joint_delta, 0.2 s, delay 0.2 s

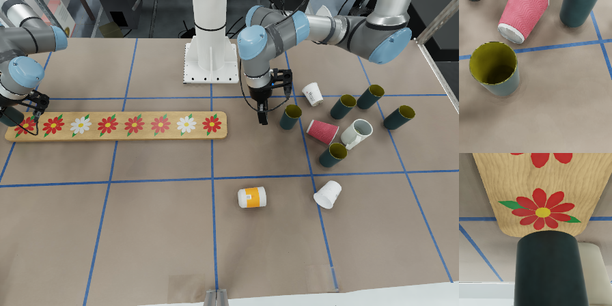R joints 43 -106 116 -108 84 -42, 348 -784 138, 0 -82 -58, 100 0 1, 68. L joints -30 -129 -110 -60 -98 -147, 406 195 151, 9 30 -95, 99 -16 5, 88. Camera 856 3 810, -41 7 -91, 6 100 5

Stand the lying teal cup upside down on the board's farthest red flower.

R500500500500500500459 L634511511722733466499
